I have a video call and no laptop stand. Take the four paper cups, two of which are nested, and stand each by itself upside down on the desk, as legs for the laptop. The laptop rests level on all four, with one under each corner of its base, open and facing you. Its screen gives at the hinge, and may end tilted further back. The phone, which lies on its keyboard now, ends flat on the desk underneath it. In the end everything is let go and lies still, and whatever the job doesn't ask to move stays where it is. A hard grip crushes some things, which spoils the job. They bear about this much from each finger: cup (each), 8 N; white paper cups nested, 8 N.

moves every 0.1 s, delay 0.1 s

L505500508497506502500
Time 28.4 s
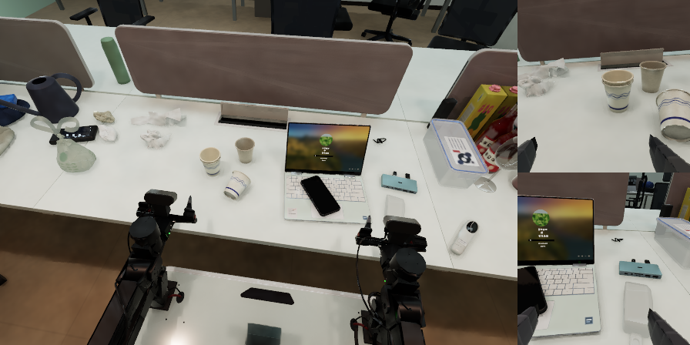C549 R593667352519510598598498481088 L439668374513509599599506486088

L510499516493513504500
L514493520495519504500
L514489522497520504500
L513492523497520504500
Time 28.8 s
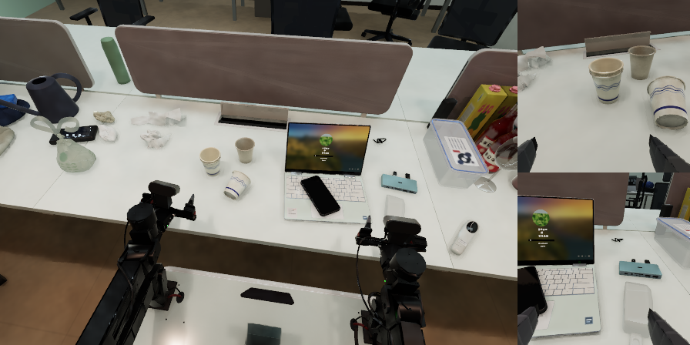C549 R593667352519510598598498481088 L441671380526522594596507472088

L511494524498520504500
L509497525498521504500
L508500526498521503500
L507502528498521503500
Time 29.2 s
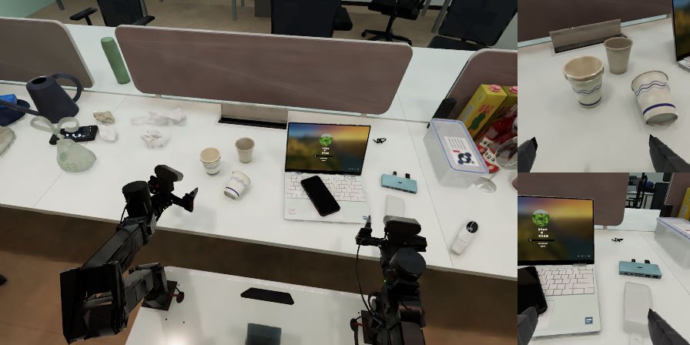C549 R593667352519510598598498481088 L444672390547531582586506449088

L506504528498521503500
L505507528498522502500
L506510527497522501500
L505512528497521500500
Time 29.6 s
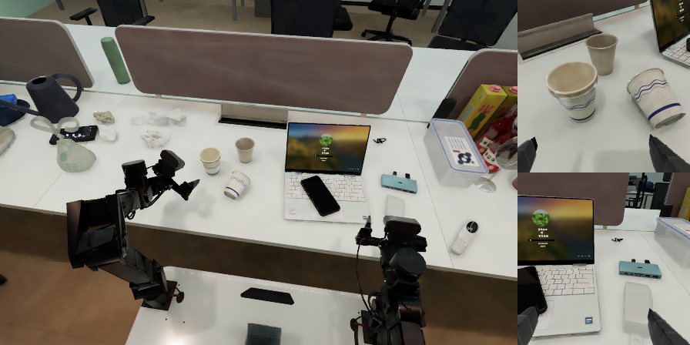C549 R593667352519510598598498481088 L445675403565536566570505429088

L504513526498520500500
L503509515499514499500
L502506511499512499500
L500504512499511498500
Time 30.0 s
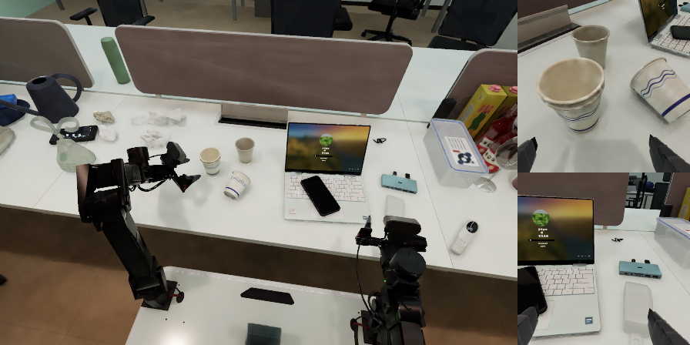C549 R593667352519510598598498481088 L445680413577539550554502416088

L499506511499510498500
L500504507499508498500
L500501505500507498500
L499500504500505497500
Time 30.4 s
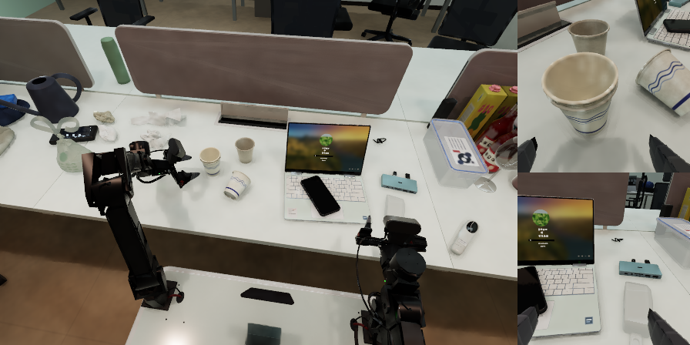C549 R593667352519510598598498481088 L444683418582540542545501411088

L499500502500504497500
L499499502500504497500
L499498503500504497500
L499499503500504497500
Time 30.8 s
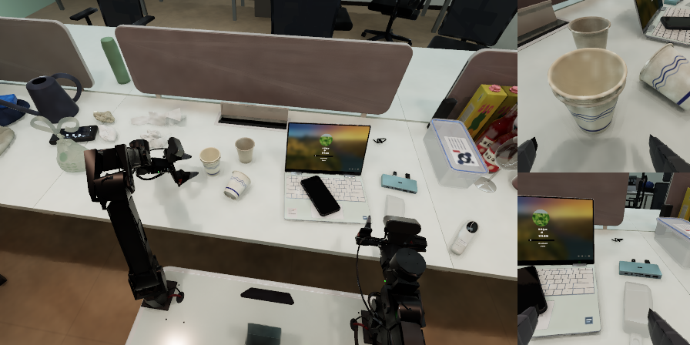C549 R593667352519510598598498481088 L443685420583540538541501409088

L500498501500503497500
L501496499500502497500
L502495498500502497500
L502494498500501497500
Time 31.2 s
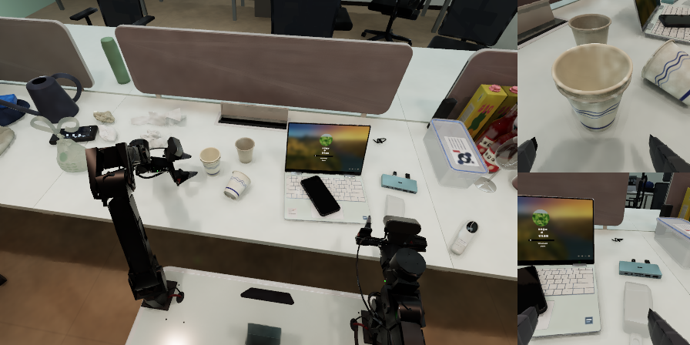C549 R593667352519510598598498481088 L442686422584540536539501408088

L502495498
L502495498
L502496498
L501497499
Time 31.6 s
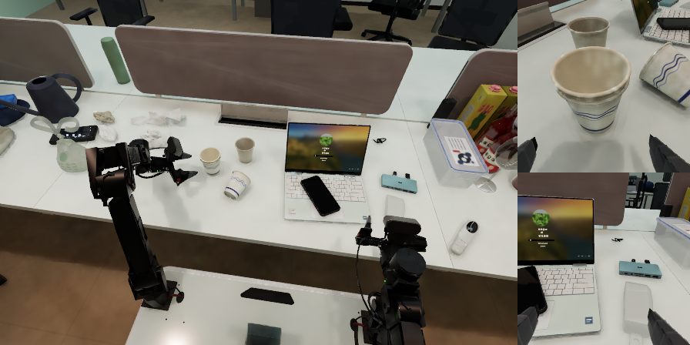C549 R593667352519510598598498481088 L442685421585538536539500408088

L501497500
L500498500
hold
hold
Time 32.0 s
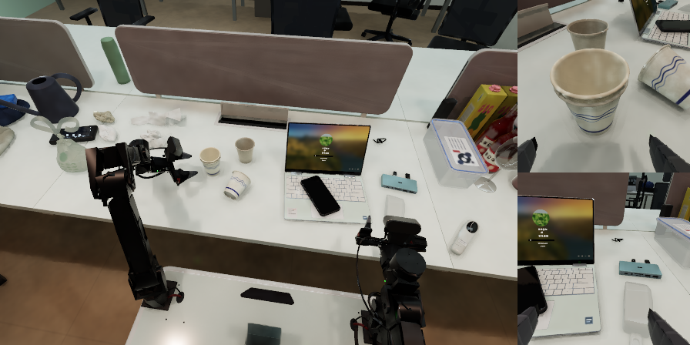C549 R593667352519510598598498481088 L443685421586537536539500408088

hold
L513504507
L525509514
L521508511
L517512511
L517516513
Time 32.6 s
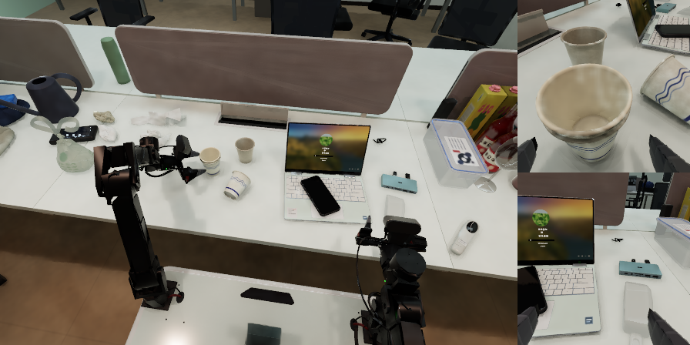C549 R593667352519510598598498481088 L450685424587536535537500407088

L514514510
L514512509
L512513509
L515514509
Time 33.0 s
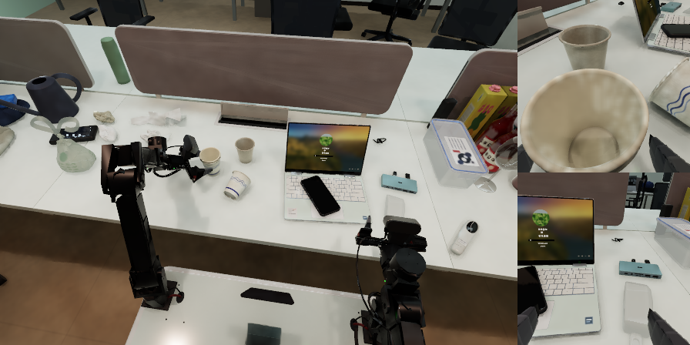C549 R593667352519510598598498481088 L456688427586536535538500407088

L508511506499499502484
L501507504500499502484
L498506504500498502491
L498506503
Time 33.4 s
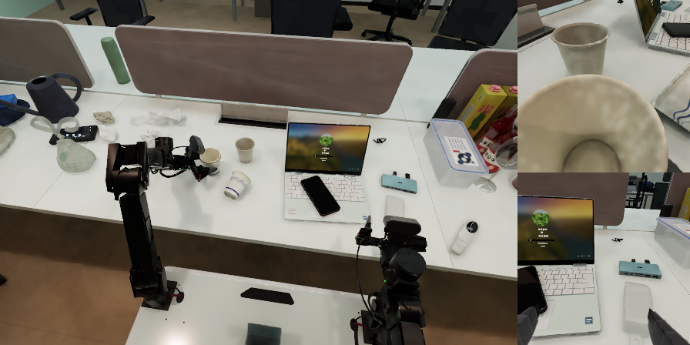C549 R593667352519510598598498481088 L460690428587536534537499407073

L498506503
L499506502
L499505502
L499503501500500501491
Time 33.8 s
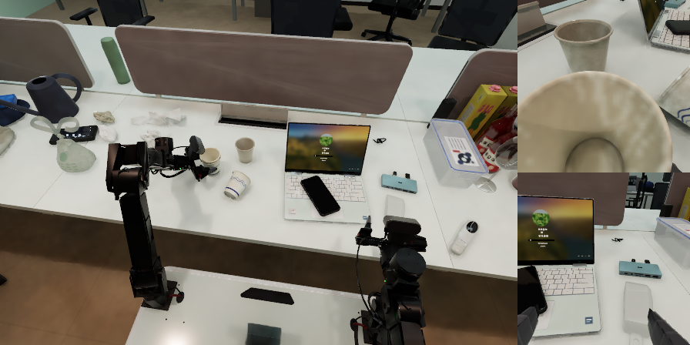C549 R593667352519510598598498481088 L459691429586537535538500408072

L500502500500500500491
L500500500500500500495
hold
hold
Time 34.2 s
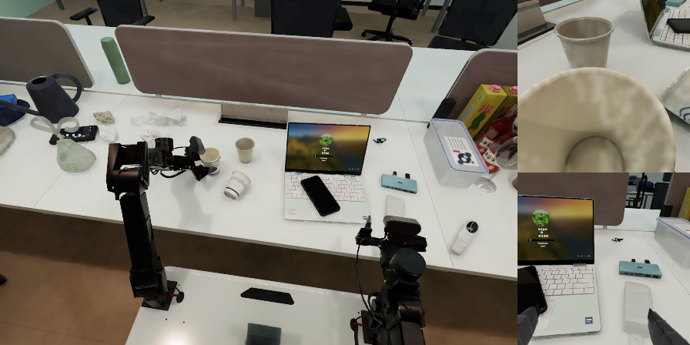C549 R593667352519510598598498481088 L459691429586538536538500408066

hold
L500488500
L500475500
L500477500
L501487500
L501498498
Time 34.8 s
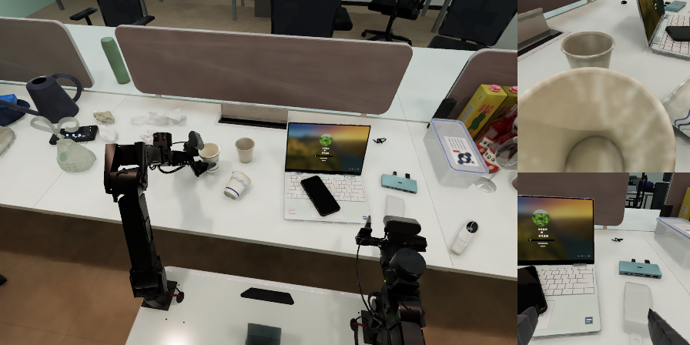C549 R593667352519510598598498481088 L459686429585538536539500408066

L500498499
L500498499
L500498499
L500498499
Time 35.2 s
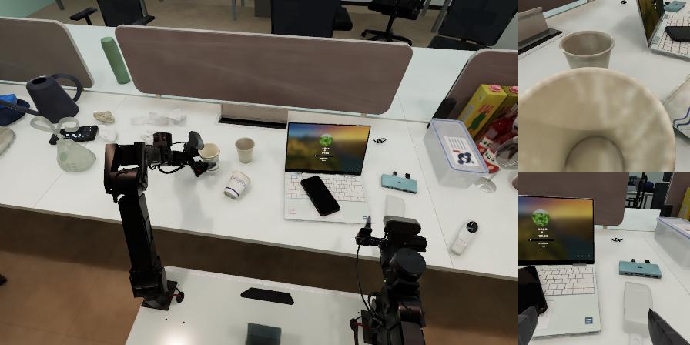C549 R593667352519510598598498481088 L459686429585538536539500408065

L500498499
L501498499
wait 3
L497498499498500508500
L494497498496501516500
L491499497495501522500
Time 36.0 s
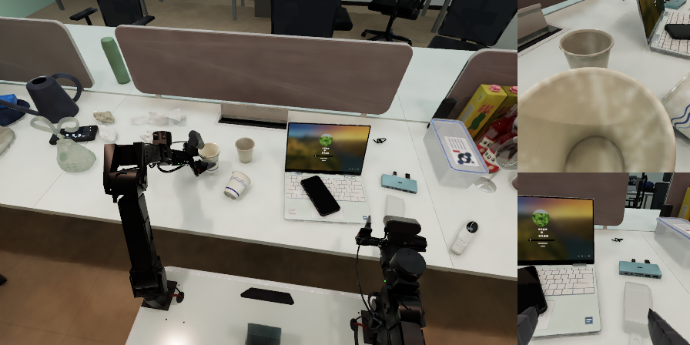C549 R593667352519510598598498481088 L458685429583543535539500408065

L489503494494501523500
L487505493493502523500
L486504494493502523500
L486505494493503523500
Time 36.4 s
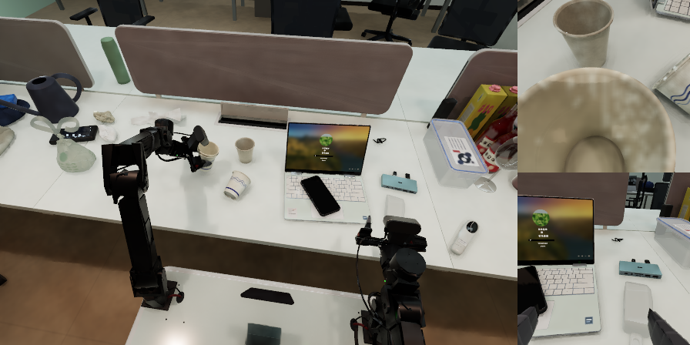C549 R593667352519510598598498481088 L455683428569566530536505407065

L486508493492503523500
L485510492492503523500
L484510493492503523500
L483510494491503523500
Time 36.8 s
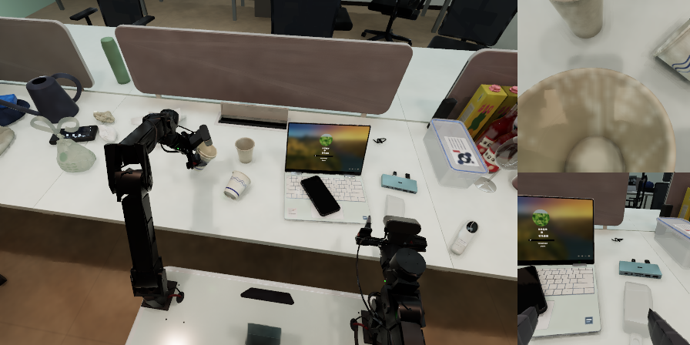C549 R593667352519510598598498481088 L450683427549584522530508405065

L482510494491503523500
L482511492491503523500
L482511493491503523500
L482511494491503523500
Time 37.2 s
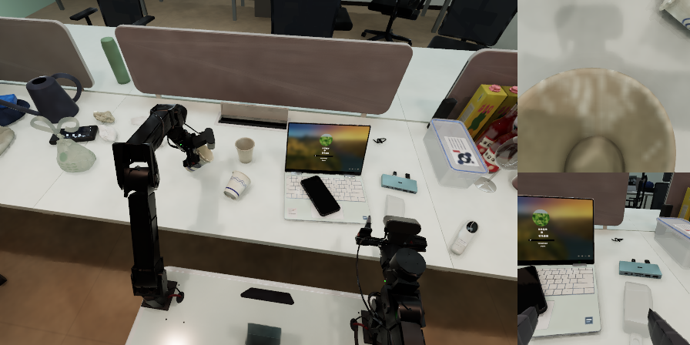C549 R593667352519510598598498481088 L445685426525596513523507403065

L481511494491503523500
L481511493491503523500
L480511494491503523500
L482514495492503521500
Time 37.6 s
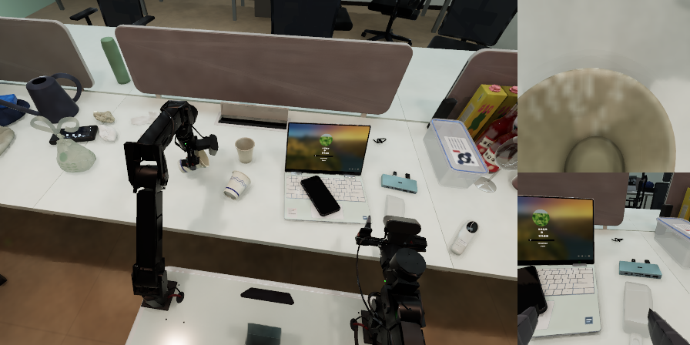C549 R593667352519510598598498481088 L440688425498600503518504402065

L483516495493503519500
L488518497495502513500
L492518498497501507500
L495513498498500503500
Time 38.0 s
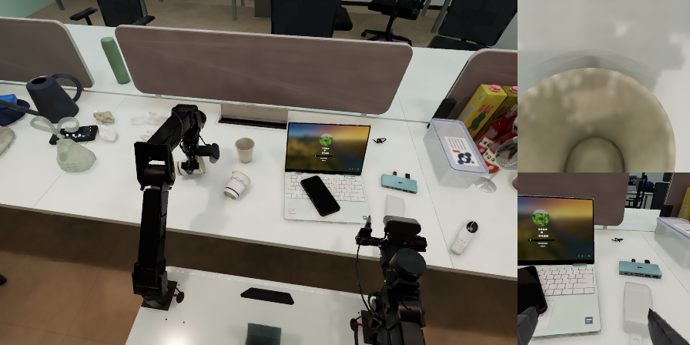C549 R593667352519510598598498481088 L436694424480598497514500401065

L496507500
L496504500
L496503499499500503523
L496503499499500503523
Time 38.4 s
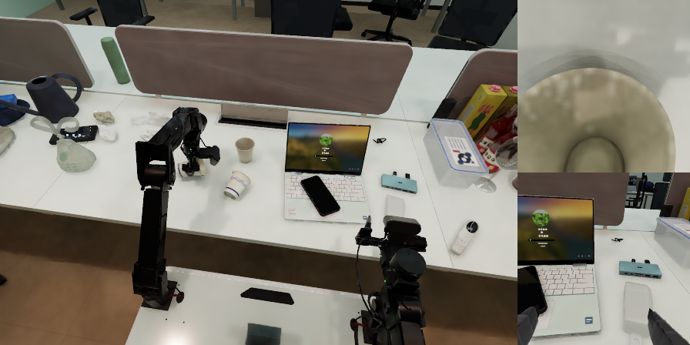C549 R593667352519510598598498481088 L436695424480598497513500401070

L496503499499500502513
L497503499
L498502499
hold
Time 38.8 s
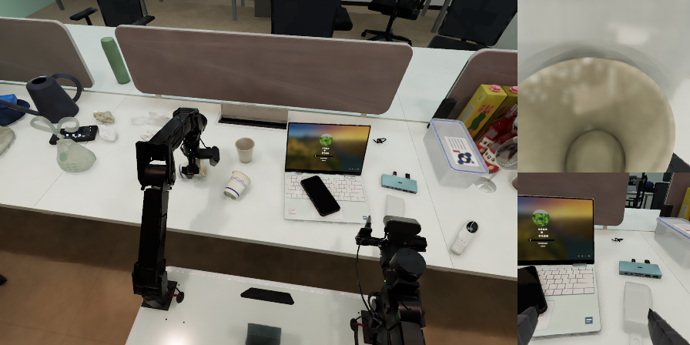C549 R593667352519510598598498481088 L435696424479598496514499401087

hold
L499499500501500492500
L499498500502500484500
L499493501504501478500
